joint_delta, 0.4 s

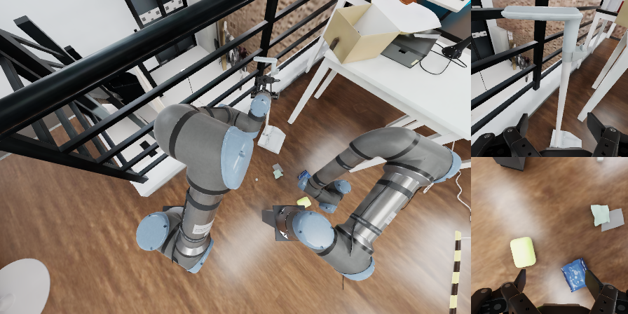R joints -128 -161 -135 26 94 -139, 185 -573 250, 4 5 -100, 98 18 5, 88. L joints -117 -132 -95 12 98 -16, 690 -185 687, 78 -25 -57, -21 -97 15, 88. Camera 78 -7 1322, 33 0 -94, -1 -100 0

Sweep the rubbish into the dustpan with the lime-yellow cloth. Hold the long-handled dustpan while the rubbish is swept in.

R487439522539484446500 L496456548511499501500
